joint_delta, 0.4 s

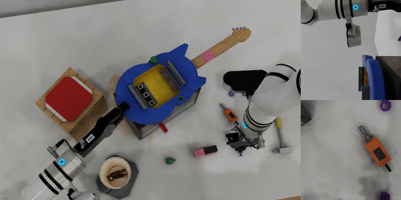R joints 65 78 -13 79 109 -32 -128, 241 -245 11, -14 4 -99, -17 -99 -2, 8. L joints -25 -110 164 28 -32 72 -287, 360 17 151, 54 -84 0, -1 0 -100, 18. Camera 109 15 1037, 28 -6 -96, -22 -97 0

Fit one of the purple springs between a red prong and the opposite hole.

R535458500554506495535492 L500500500500500500500482
